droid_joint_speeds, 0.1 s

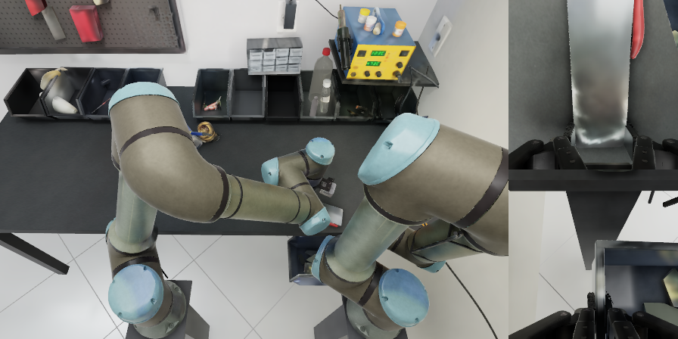R joints 57 -87 161 -149 -100 -30, 176 -315 -62, -31 1 -95, 2 100 0, 10. L joints 24 -67 112 -133 -86 226, 351 -116 12, 4 7 -100, -93 36 -1, 54. Camera -149 26 928, 57 1 -82, 1 -100 -1

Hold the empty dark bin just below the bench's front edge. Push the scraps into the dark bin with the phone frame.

[0.00, 0.00, 0.00, 0.00, 0.00, 0.00, 1.00, -0.06, -0.12, 0.19, -0.09, -0.02, -0.16, 0.83]
